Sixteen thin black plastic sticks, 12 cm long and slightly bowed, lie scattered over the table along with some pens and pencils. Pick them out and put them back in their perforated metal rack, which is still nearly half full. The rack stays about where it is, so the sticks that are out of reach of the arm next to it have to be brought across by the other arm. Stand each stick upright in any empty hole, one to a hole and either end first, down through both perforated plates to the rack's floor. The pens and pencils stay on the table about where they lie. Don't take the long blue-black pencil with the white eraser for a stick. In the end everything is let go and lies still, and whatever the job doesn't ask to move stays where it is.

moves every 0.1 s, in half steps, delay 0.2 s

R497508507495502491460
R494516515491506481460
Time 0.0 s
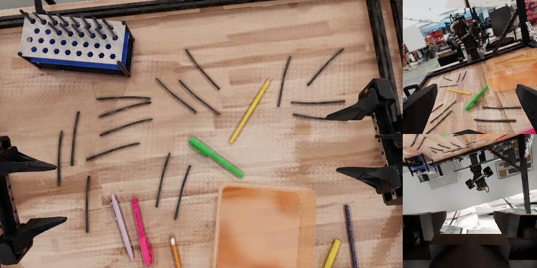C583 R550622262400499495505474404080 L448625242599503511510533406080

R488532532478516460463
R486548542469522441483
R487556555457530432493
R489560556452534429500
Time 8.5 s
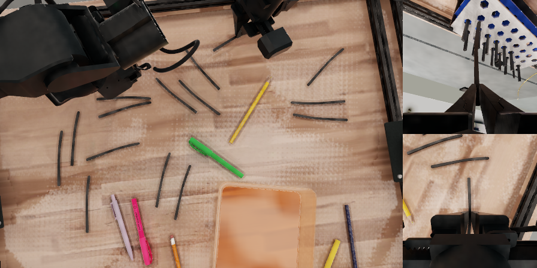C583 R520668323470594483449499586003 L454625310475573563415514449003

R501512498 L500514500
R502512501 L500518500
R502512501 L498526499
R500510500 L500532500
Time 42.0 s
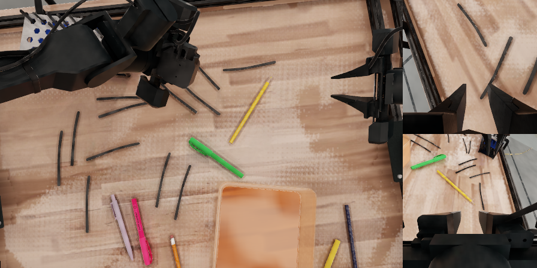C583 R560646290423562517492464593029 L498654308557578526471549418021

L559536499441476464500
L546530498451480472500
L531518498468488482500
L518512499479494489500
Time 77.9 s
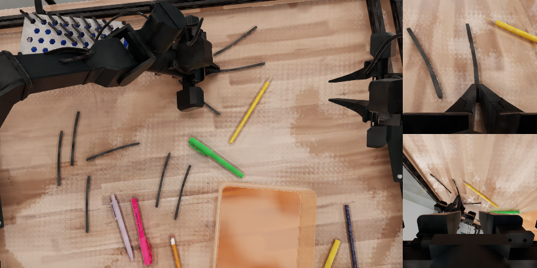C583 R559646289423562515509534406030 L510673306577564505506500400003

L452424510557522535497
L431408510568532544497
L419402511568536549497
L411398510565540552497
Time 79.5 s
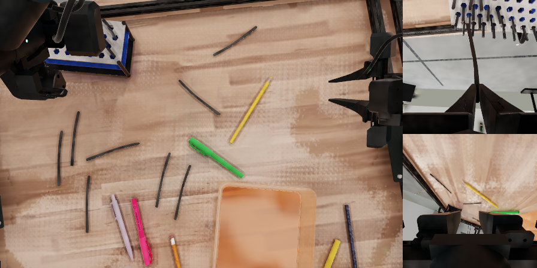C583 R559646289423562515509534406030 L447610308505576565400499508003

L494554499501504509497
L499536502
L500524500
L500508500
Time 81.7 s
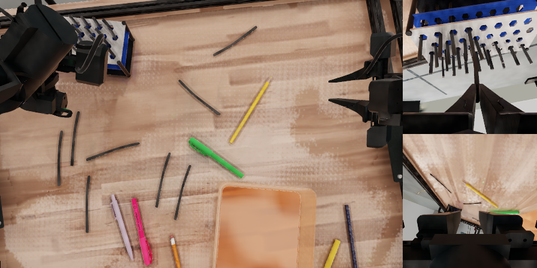C583 R559646289423561515509534406030 L442631307499576565402485516003

L502538501
L502542501
L499534502
L499524502
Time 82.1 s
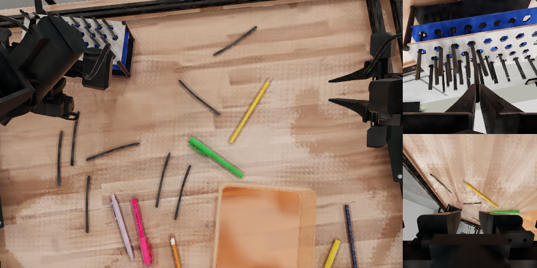C583 R559646289423561515509534406030 L442638307499576565402485516003

L500512500
L500504500
hold
hold
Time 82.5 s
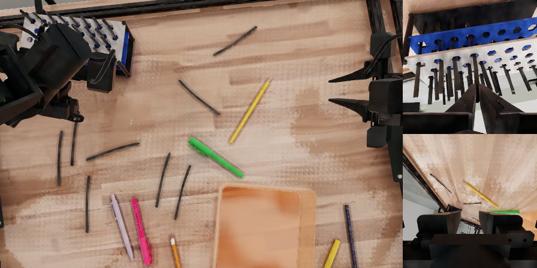C583 R559646289423561515509534406030 L442642307499576565402485516003

L500500500501500498514
L500500500501500498508
L499484497500500500505
L500470496
L527460503500486474500
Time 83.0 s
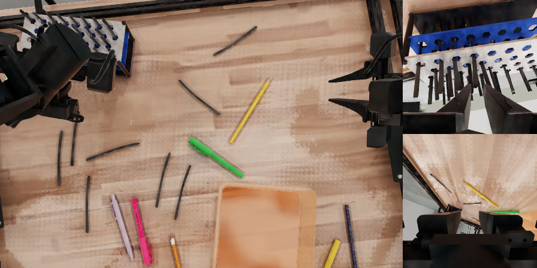C583 R559646289423561515509534406030 L442641307499576565402486516012

L555460508498472449500
L576474515493458430511
L585488519491454424511
L587504520485452424507
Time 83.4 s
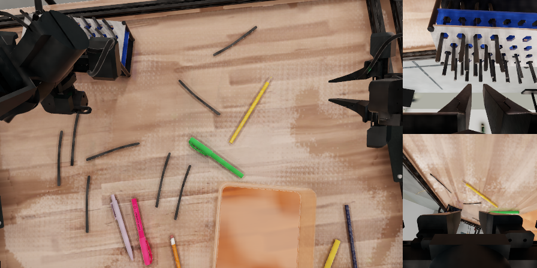C583 R559646289423561515509534406030 L449634308508576565400508503013

L589512516480454424500
L583524514475454426500
L581534513470454428500
L580542512464454432500
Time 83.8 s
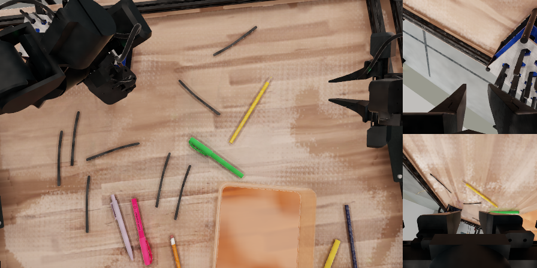C583 R559646289423561515509534406030 L466636312525575562422553467021

L579546510461456433500
L577548509458456434500
L574552510456456435500
L572552509452456438500
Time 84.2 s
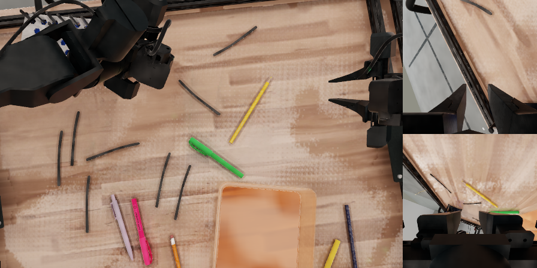C583 R559646289423561515509534406030 L482645314540574554468567433021

L572552509450458439500
L569550508449460441500
L566548509448462443500
L554540506455468453500
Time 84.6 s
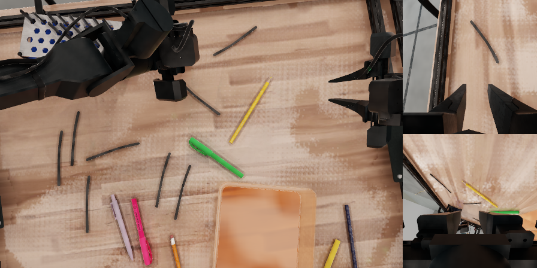C583 R559646289423562515509534406030 L497656315555570545518543411021

L544534504462476462500
L530520502473486476500
L522512500483492484500
L511504500492496492500
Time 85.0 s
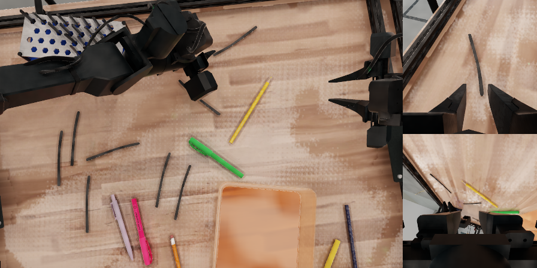C583 R559646289423562515509534406030 L507664316566565538545506411021

L502504501
hold
hold
hold
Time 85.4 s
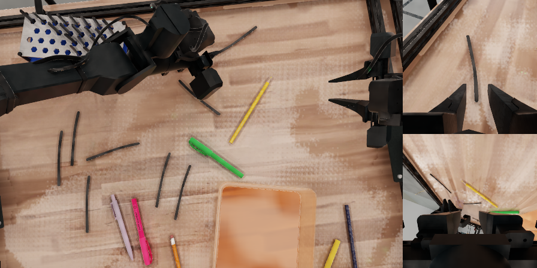C583 R559646289423562515509534406030 L508665316568563537548499412021

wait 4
L504512500
L510524502
L509532504
L507530503
L505524504
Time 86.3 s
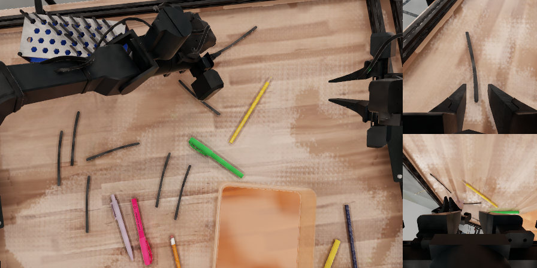C583 R559646289423561515509534406030 L509668316568564536548499412021

L503518503503498499500
L501508503503498499478
L500500504501498498478
L500502500497500501489
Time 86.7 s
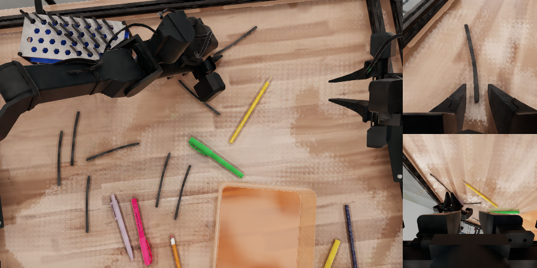C583 R559646289423561515509534406030 L510673316568563537548500412016

hold
hold
hold
hold
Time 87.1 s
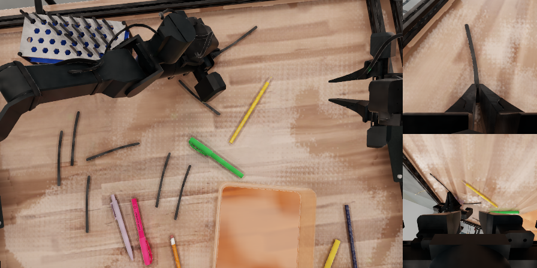C583 R559646289423561515509534406030 L511673316568563537548500412003

L491492501508502508497
L481484503513506514497
L457458508527516533497
L440436509538524549497
L424418509547532559497
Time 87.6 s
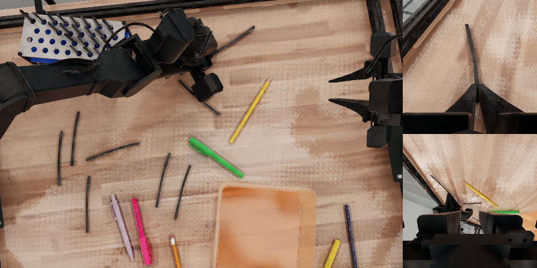C583 R559646289423561515509534406030 L508670317565566539545509411003

L418412509547536563497
L413410506546538565497
L410410503542540566497
L409408500538542564497
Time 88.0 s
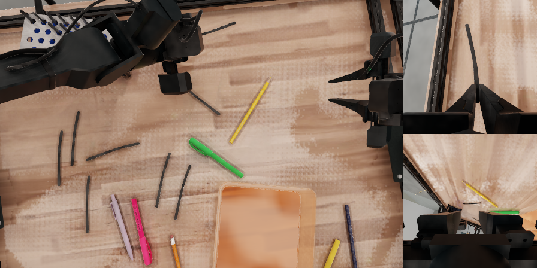C583 R559646289423561515509534406030 L493654318547575547511548413003

L408406497535542565497
L406406497534542567497
L405406494530542567497
L404410491527544568497
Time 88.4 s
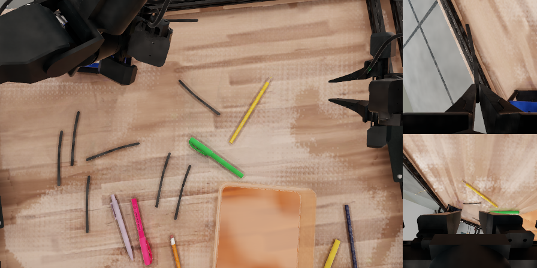C583 R559646289423561515509534406030 L475636319528578556461562432003

L402412491523544569497
L402422486519544573497
L399430483515542576497
L403454483507542575497
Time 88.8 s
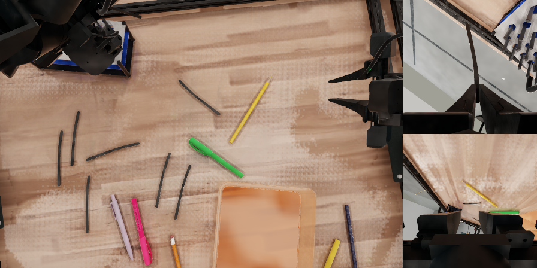C583 R559646289423561515509534406030 L456618317510577563418543462003

L410472481499540574497
L437514484493532558497
L462546488489524541497
L483558495491512520497
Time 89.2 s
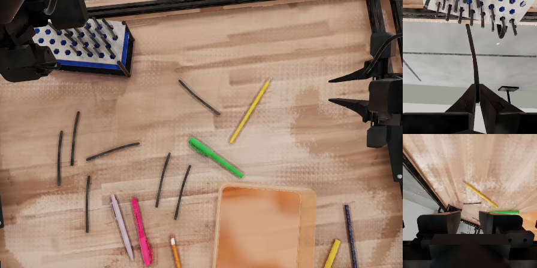C583 R559646289423561515509534406030 L438610314492575566400497491003

L496552500498504506497
L500538500
L502524501
L500508500
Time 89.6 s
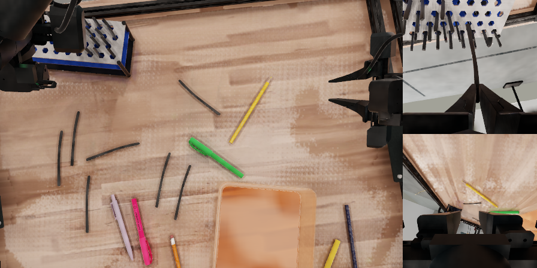C583 R559646289423561515509534406030 L434621313487576563401484499003

hold
hold
hold
hold
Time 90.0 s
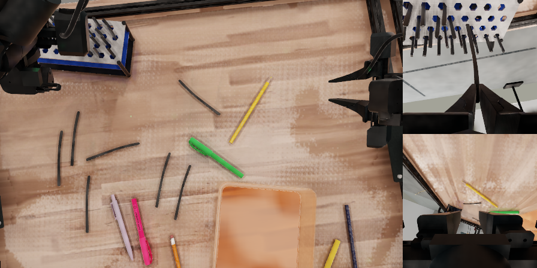C583 R559646289423561515509534406030 L434623313487576563401484499003

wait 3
L500506500
L500514500500500496497
L500520500
L500518500
L502524501
L502530501
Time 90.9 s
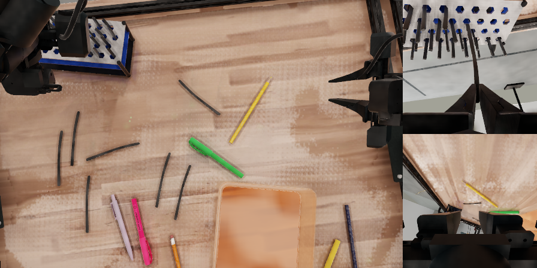C583 R559646289423561515509534406030 L434625313488576563401486499003

L502534501
L500538500
L500536500
L499532502
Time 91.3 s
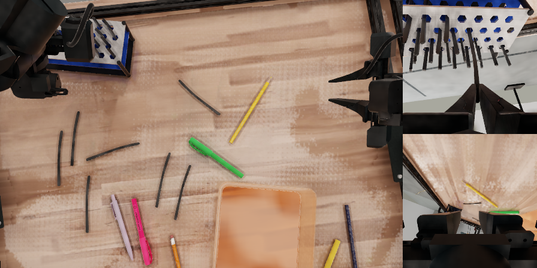C583 R559646289423561515509534406030 L434631313489576563401486499003

L502532501
L500534500
L500526500
L497518501
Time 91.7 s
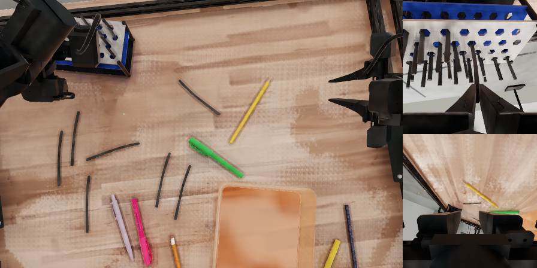C583 R559646289423561515509534406030 L434637313489576563401486499003

L500510500
L500506500
hold
hold
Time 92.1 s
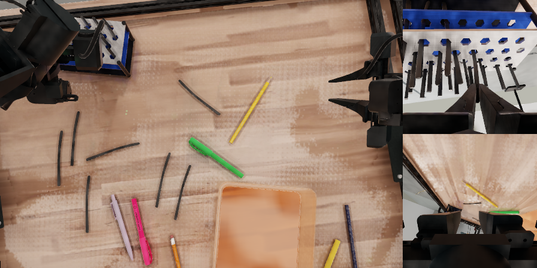C583 R559646289423561515509534406030 L434640313489576563401486499003

hold
L500500500500500500514
L501502498500500500508
L501484498500500500505
L502468494
L541462485486498481500
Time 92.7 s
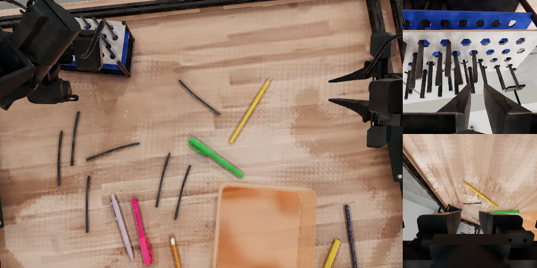C583 R559646289423561515509534406030 L434640313488577563401486499012

L586468476471494461500
L618486468455488448511
L629504464446486449511
L628526461439478454507
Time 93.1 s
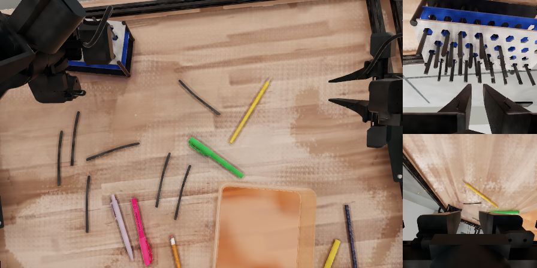C583 R559646289423561515509534406030 L446634310500585552400502496013

L622542459433474458500
L607564463426468469500
L598574468423466476500
L585584475423464482500
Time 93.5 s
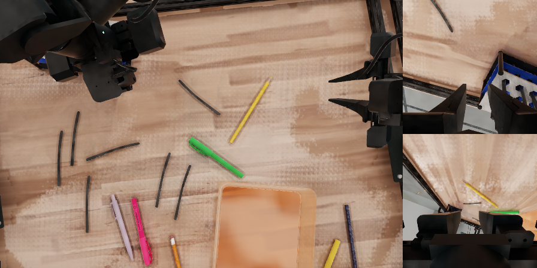C583 R559646289423561515509534406030 L470640302522596514407525473021

L575586482423466487500
L553576494433472489500
L535562504445478487500
L518542510465486491500
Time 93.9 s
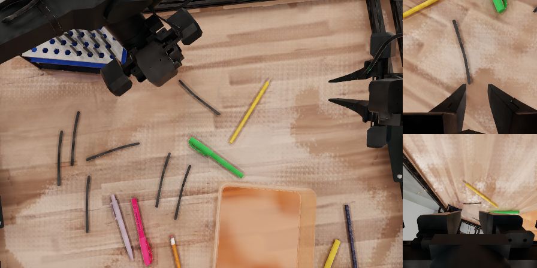C583 R559646289423561515509534406030 L486657297534589471421511440021

L509524508479492493500
L506510502490496498500
hold
hold
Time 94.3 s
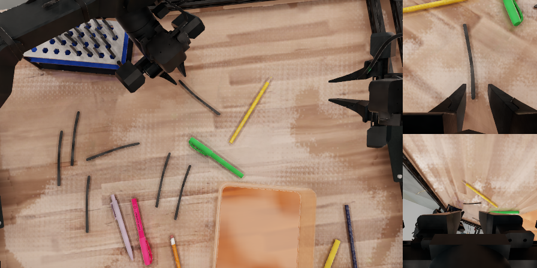C583 R559646289423561515509534406030 L490665299542579455427500432021

hold
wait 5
L503512497
L506526496
L508532497
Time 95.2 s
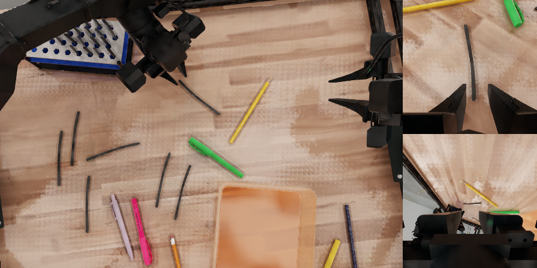C583 R559646289423561515509534406030 L490665299543578455427500431021

L506536496501500498500
L503526497
L503518499
L502510501500500500478
